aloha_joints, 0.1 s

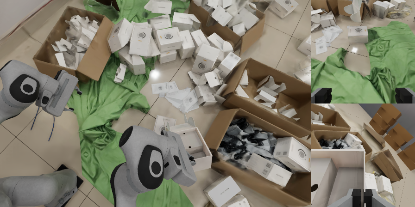R joints 98 18 -58 -97 -35 84 117, 468 -101 446, 25 -78 -57, -58 -59 56, 3. L joints 35 -20 -6 -141 -39 109 163, 403 484 340, 17 -55 -82, -95 -30 1, 78. Camera 386 12 1092, 28 18 -94, 56 -83 1
[0.607, -0.345, -0.113, -2.468, -0.679, 1.902, 2.848, 0.99, 1.714, 0.314, -1.004, -1.696, -0.614, 1.464, 2.044, 0.04]

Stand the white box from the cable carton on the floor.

[0.607, -0.345, -0.113, -2.468, -0.679, 1.902, 2.848, 1.00, 1.760, 0.300, -0.981, -1.704, -0.643, 1.415, 1.990, 0.02]
